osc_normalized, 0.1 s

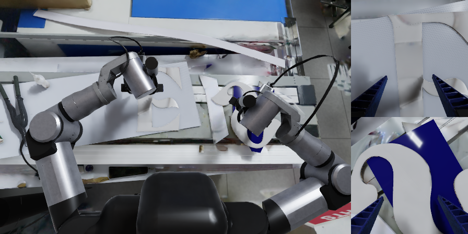R 396 -337 42, 36 -25 -90, -58 -82 0, 103. L 477 88 40, 27 0 -96, 2 -100 0, 91. Camera 147 5 860, 26 -5 -96, -1 -100 5

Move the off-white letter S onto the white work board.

[0.000, -0.005, 0.005, 0.000, 0.000, 0.000, -1.00, 0.004, 0.003, 0.007, 0.000, 0.000, 0.000, -0.74]
